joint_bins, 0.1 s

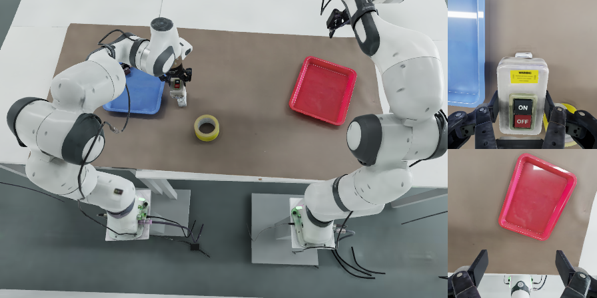R joints 0 0 -1 -86 -1 85 -1, 547 -411 386, -3 -1 -100, 2 -100 1, 88. L joints -16 -3 -12 -126 0 126 -29, 487 206 137, 3 1 -100, 7 -100 -1, 60. Camera -183 -6 1142, 35 0 -94, 4 -100 2

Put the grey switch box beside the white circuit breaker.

128 128 128 128 128 128 128 253 126 132 126 133 129 127 123 55
